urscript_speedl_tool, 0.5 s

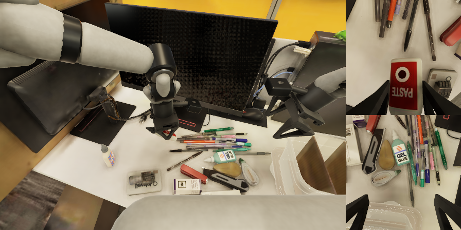R 272 346 302, -43 90 5, 12 0 99, 78. L -21 429 338, 6 100 -5, 24 -6 -97, 40. Base. Camera 538, 0 72 69, 100 0 0

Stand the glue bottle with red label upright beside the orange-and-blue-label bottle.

speedl(in_tool([0.000, 0.000, 0.000, 0.00, 0.00, 0.00]), a=5) # right
rq_move(33) # right
speedl(in_tool([-0.098, -0.038, 0.014, 0.11, -0.64, 0.19]), a=5) # left
rq_move(161) # left
set_base([0.000, 0.000, 0.000])
